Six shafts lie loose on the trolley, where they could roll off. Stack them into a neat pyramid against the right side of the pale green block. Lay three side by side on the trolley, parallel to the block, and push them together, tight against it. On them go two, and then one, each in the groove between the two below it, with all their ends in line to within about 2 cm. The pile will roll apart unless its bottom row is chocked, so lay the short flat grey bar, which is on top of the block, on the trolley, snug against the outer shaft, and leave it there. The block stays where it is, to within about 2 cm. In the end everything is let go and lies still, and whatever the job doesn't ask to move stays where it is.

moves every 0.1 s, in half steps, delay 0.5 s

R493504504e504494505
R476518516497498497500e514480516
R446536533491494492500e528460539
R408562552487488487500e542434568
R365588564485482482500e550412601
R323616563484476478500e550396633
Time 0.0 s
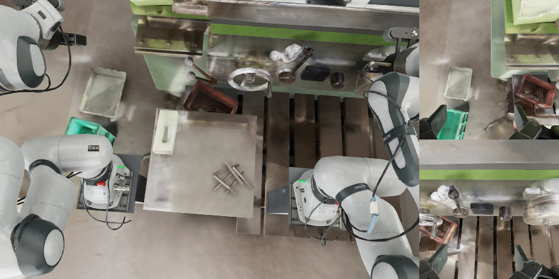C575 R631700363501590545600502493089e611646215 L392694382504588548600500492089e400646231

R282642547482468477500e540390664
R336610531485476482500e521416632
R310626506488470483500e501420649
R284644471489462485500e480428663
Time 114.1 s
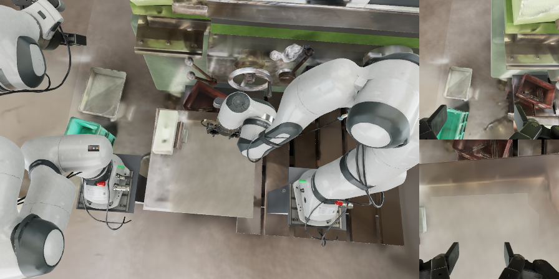C575 R516780328491600499599509487074e592627305 L392694382504588548600500492089e400646231

R501496504
hold
hold
hold
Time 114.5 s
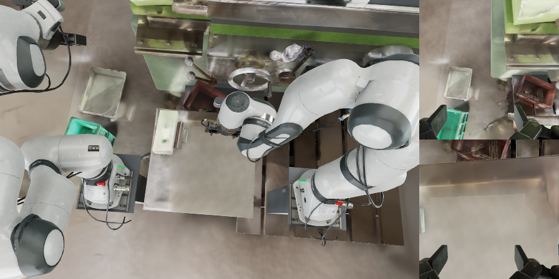C575 R516779329492600499599507488089e592626304 L392694382504588548600500492089e400646231

hold
hold
hold
hold
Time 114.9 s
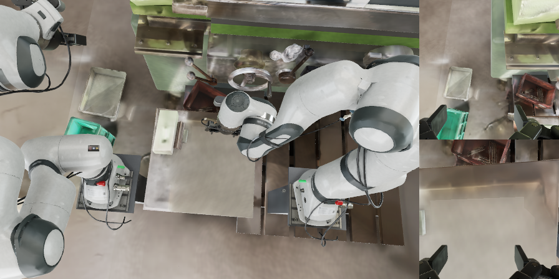C575 R517779330493600500599507488089e592626303 L392694382504588548600500492089e400646231

hold
hold
hold
hold
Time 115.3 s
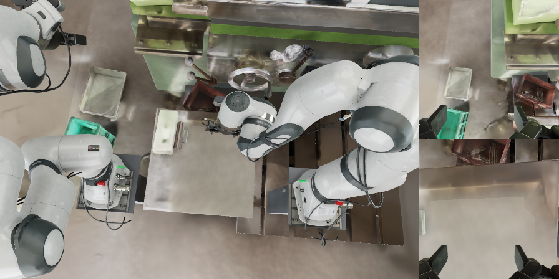C575 R517779330493600500599507488089e592626303 L392694382504588548600500492089e400646231

hold
hold
hold
hold
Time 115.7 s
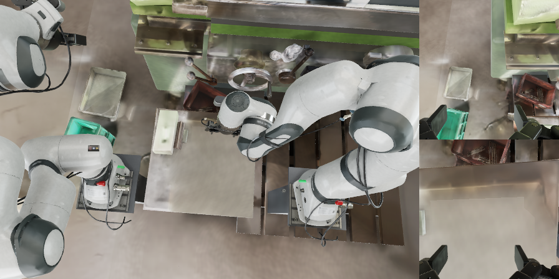C575 R517779330493600500599507488089e592626303 L392694382504588548600500492089e400646231

hold
hold
hold
hold
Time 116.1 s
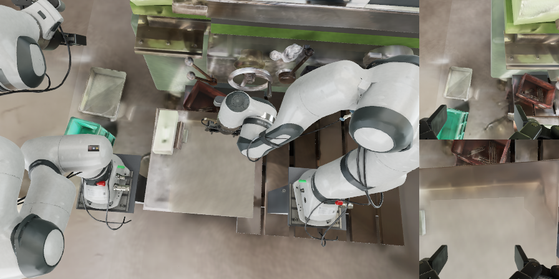C575 R517779329493600500599507488089e592626303 L392694382504588548600500492089e400646231

done
